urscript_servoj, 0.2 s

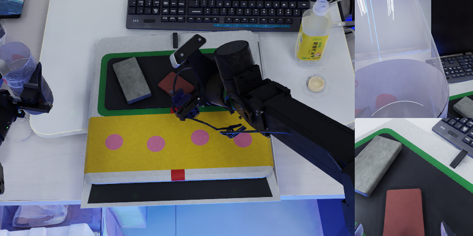R joints 18 116 88 -4 -14 -9, 543 -87 151, 68 47 -56, 56 -83 -1, 69. L joints -2 109 74 37 23 0, 575 201 261, 90 -44 -2, -44 -90 1, 58. Camera 0 1 939, 51 -6 -86, -21 -98 -6
servoj([0.3060, 2.0188, 1.5283, -0.0726, -0.2369, -0.1627]) # right
rq_move(52) # right
servoj([-0.0345, 1.9025, 1.2968, 0.6374, 0.3940, 0.0085]) # left
rq_move(85) # left

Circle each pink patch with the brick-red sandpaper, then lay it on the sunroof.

servoj([0.3069, 2.0203, 1.5314, -0.0739, -0.2380, -0.1646]) # right
rq_move(50) # right
rq_move(204) # left
